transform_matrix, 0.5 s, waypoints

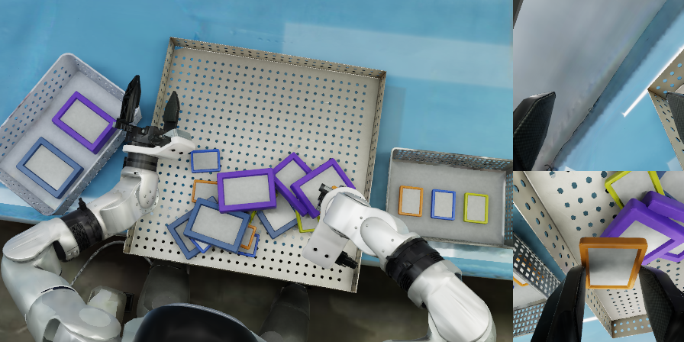R 281 -135 89, 23 0 -97, 22 97 5, 38. L 384 197 119, 99 9 10, 13 -52 -85, 82. Camera 135 -35 966, 19 5 -98, 25 -97 0
right matrix: -0.947 0.225 0.231 0.281 0.230 0.973 -0.003 -0.135 -0.225 0.050 -0.973 0.089; gripper: 0.038
left matrix: 0.023 0.127 0.992 0.384 -0.850 -0.519 0.086 0.197 0.526 -0.845 0.096 0.119; gripper: 0.082

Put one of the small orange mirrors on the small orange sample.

right matrix: -0.952 0.177 0.251 0.292 0.187 0.982 0.016 -0.157 -0.244 0.063 -0.968 0.093; gripper: 0.022
left matrix: -0.248 0.065 0.967 0.379 -0.942 -0.248 -0.225 0.163 0.226 -0.967 0.122 0.118
